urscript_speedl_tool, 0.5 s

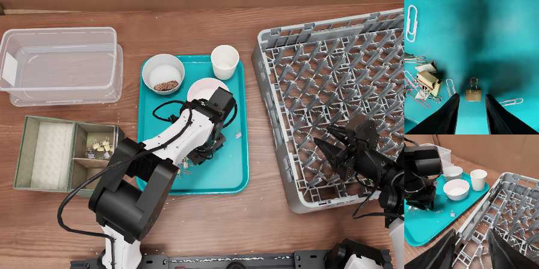R 260 702 219, -62 40 67, 74 1 67, 39. L -7 884 231, -1 100 -2, 76 2 65, 32. Camera 906, -1 95 30, 100 1 0

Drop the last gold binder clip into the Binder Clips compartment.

speedl(in_tool([-0.001, 0.001, 0.000, 0.00, 0.00, 0.00]), a=5) # right
rq_move(146) # right
speedl(in_tool([0.001, 0.004, 0.013, 0.00, 0.00, 0.00]), a=5) # left
rq_move(171) # left
